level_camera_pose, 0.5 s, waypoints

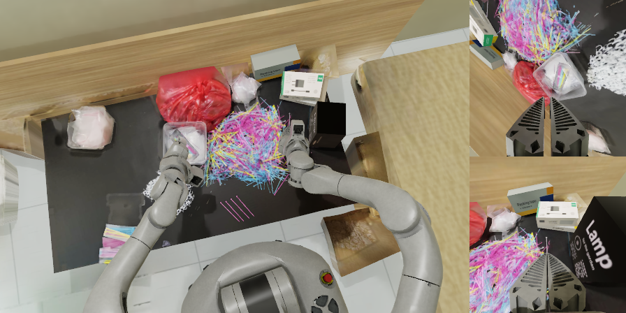R 213 1362 434, 4 78 63, 100 -1 -5, 0. L -189 1258 357, -6 76 64, -57 50 -65, 13. Camera 1416, 0 97 23, 100 0 0
R553840359504578563600499495000 L453815339494576564443550435013

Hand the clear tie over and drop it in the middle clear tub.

R548836352498578562600503499000 L457814335495576564443551436024
